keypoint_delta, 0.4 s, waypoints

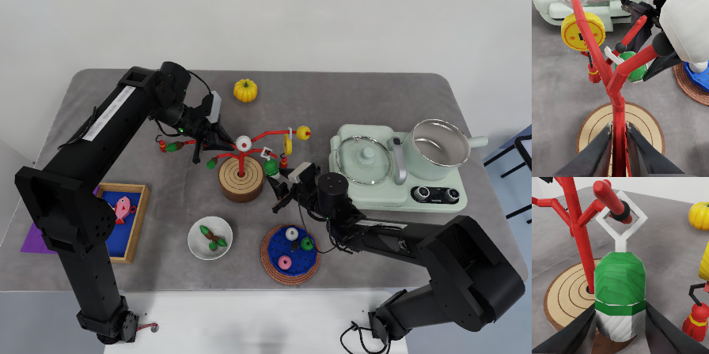R 50 655 348, -70 32 64, 70 11 71, 34. L -64 573 385, 73 68 -5, -7 0 -100, 8. Camera 770, 4 89 46, 100 -4 0

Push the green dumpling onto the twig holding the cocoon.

R500500500492498491508501508 L503510501495505506494505491
